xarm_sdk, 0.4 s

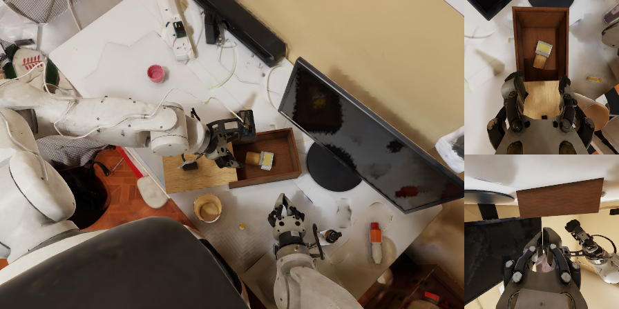R 393 35 104, 49 75 -45, -81 58 8, 0. L 374 202 118, 50 -35 -79, -49 -87 8, 66. Camera 200 -2 1041, 17 22 -96, 79 -61 0
right.set_servo_cartesian([392.8, 34.9, 104.4, 169.8, 62.8, -134.9])
right.set_gripper_position(0)
left.set_servo_cartesian([373.6, 202.0, 118.0, 174.5, -37.3, -25.9])
left.set_gripper_position(464)

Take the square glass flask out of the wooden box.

right.set_servo_cartesian([390.3, 37.6, 106.4, 168.7, 63.0, -135.5])
left.set_servo_cartesian([393.5, 189.7, 103.7, 177.0, -32.3, -33.5])
